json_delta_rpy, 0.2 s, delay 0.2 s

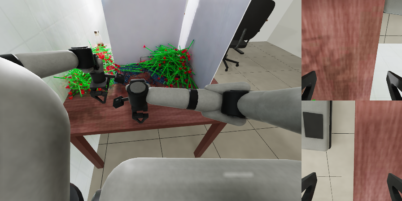R 425 110 131, 0 1 -100, 99 12 0, 89. L 496 285 185, -1 0 -100, -99 -13 1, 89. Base. Camera 61 59 594, 70 0 -72, 1 -100 0

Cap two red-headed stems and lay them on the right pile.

{"base": {"forward": 9.7, "left": 2.9, "turn_left": -0.2}}
